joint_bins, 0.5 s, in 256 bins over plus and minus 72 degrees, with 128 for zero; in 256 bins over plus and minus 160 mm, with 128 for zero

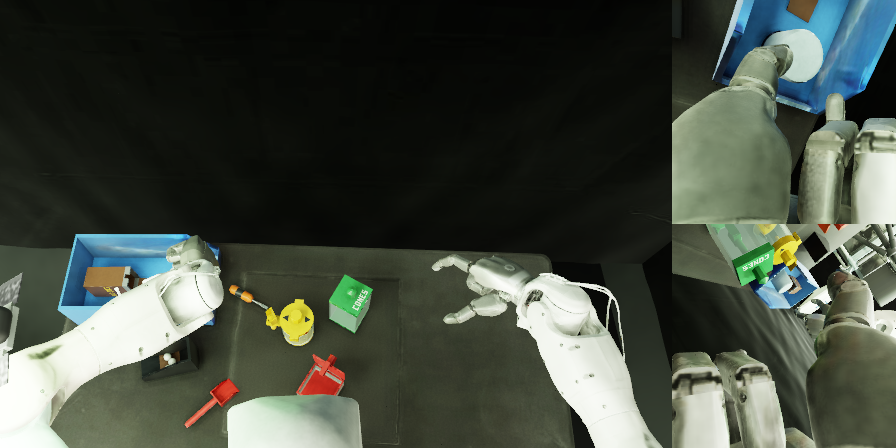R joints 87 -74 4 86 -81 18 25, 474 -270 254, -8 64 -76, -99 -11 1, 93, tips -68 -41 197, -70 -152 196, -28 -80 96, -7 -84 89, 10 -90 78. L joints 103 -47 -23 94 -122 42 -18, 539 289 193, 17 68 -71, 97 -26 -2, 45, tips -48 67 197, -46 123 197, -26 77 97, -6 78 93, 13 85 83. Camera 68 -38 1311, 47 0 -88, 1 -100 1

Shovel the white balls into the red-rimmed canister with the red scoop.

128 128 128 128 128 128 128 255 128 128 128 128 128 128 128 128 128 128 128 128 128 128 128 113 90 140 166 163 100 118 75 131 135 126 131 120 126 128 128 128 128 128 128 128 128 128
